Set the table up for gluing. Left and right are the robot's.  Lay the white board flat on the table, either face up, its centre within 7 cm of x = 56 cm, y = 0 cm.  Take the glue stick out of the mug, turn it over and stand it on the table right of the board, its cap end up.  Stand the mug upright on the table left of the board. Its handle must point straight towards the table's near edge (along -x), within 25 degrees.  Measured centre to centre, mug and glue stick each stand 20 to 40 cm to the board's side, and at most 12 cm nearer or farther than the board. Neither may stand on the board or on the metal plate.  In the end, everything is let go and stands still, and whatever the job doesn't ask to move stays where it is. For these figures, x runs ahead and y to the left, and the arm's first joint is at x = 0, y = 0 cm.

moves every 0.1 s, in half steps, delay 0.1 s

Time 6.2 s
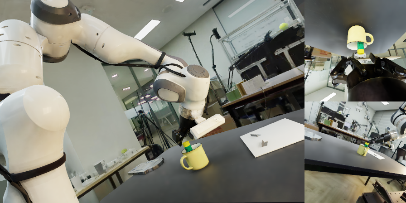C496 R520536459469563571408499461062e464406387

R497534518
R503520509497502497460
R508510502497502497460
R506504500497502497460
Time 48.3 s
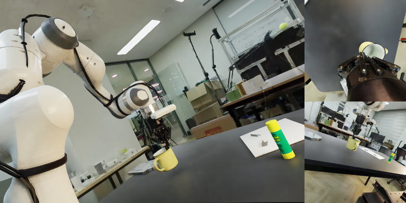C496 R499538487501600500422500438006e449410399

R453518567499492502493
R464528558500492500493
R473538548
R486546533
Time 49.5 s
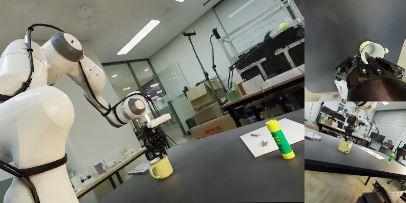C496 R491546496501600498425499434034e448417406

R501522517
R501522517
R501522517
R501522517
R500520515
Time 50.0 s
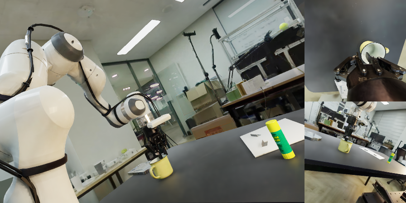C496 R491547496501600499425500434034e448417406

R501514511
R500506506
R500494506
R499484504
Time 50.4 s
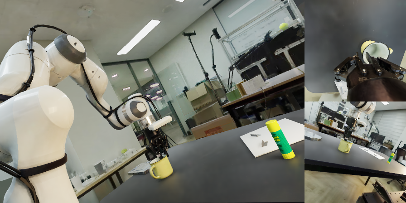C496 R492549497501600499425500434034e449419407

R499466504
R498450501
R495426496
R495404490
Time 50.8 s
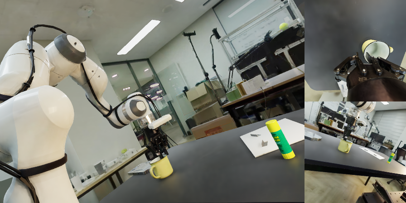C496 R492546500501600501425502434034e449417406

R494398486
R495402480
R497426476493500502500
R497446474493500502500
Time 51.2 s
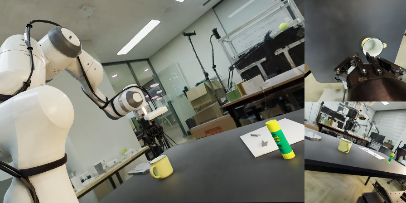C496 R492533501500600503425502434034e448413402

R499468477494500500500
R499482477494502500500
R498488479494502500500
R498488479494500500500
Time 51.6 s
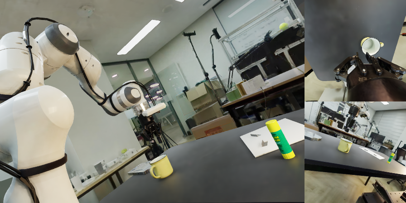C496 R492530500500600502425502434034e448412401

R498488479
R498488479
R498488479
R498488479
R498488479
R497488482
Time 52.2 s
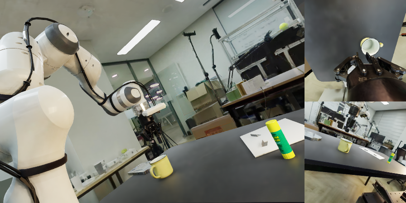C496 R492530499500600501425501434034e448411400

R498488487
R497492491
R495498494
R495502494
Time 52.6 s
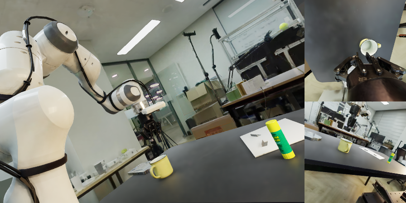C496 R492528498500600500425500434034e448411400

R497504497
R497504497
R499504498
R499502498
hold
hold
R496502499
R496504499
R498504499
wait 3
R528510491500512500500e508504502
R606528466500540500500e535518510
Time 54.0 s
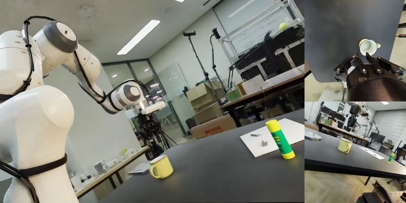C496 R492529497500600499424499435034e450411399

R711556422501578502500e575536516
R688554434501568502500e570536516
R756580394503592503500e603558518
R679564438506568502500e575550520
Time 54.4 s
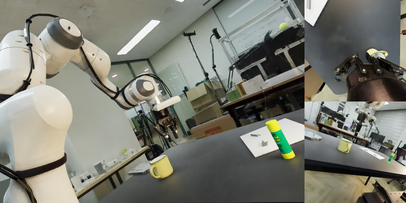C496 R520534482499600497406498466034e457413399

R737582390506594500500e602570515
R778596334507618498500e626584506
R722580369505594497500e603574505
R731586332505596497500e615582492
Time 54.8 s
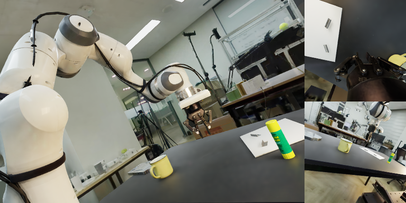C496 R556544456498600497401499517034e471419398

R699580340504592495500e604580487
R659568372504576495500e585570487
R602552430504548495500e557556496
R555536489506524495500
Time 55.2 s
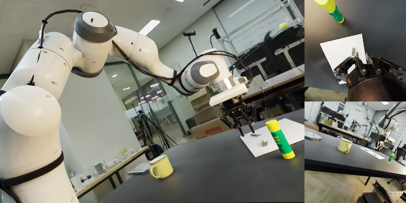C496 R580551430498600497416500554034e483425395

R526524526506510495500
R516518536506504495500
R516518532506502495500
R518520524505502497500
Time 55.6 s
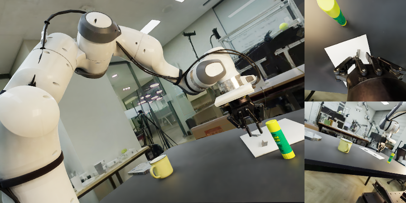C496 R581552431498600498418500557034e485427394

R518520518
R518520516
R518520516
R518520516
R518520516
R517520513
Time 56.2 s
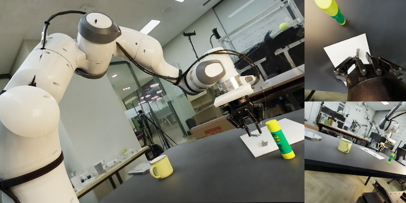C496 R581552432499600499419500558034e485428395

R514516508
R511510505
R506502502
R501496502
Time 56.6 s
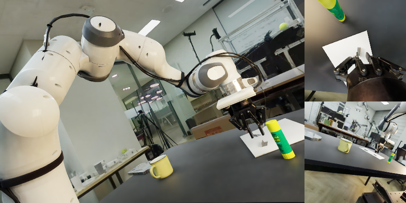C496 R583555433500600499419500559034e486431396

R499494502
R498494501
R496494501
R494496500
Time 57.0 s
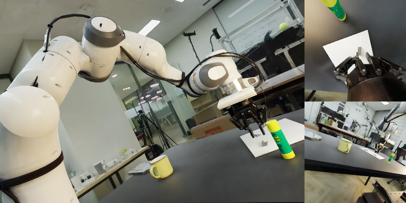C496 R584555433500600499419500559034e486431396

R494496500
R494496500
R494496500
R494496500
R494502500502498501494
R496508501502498501494
R496522501
R498536499
R499548498
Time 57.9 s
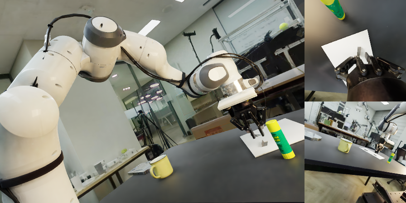C496 R583557434499600500419499558028e487432396

R501552498
R502544499
R504534501
R505518504501498498472
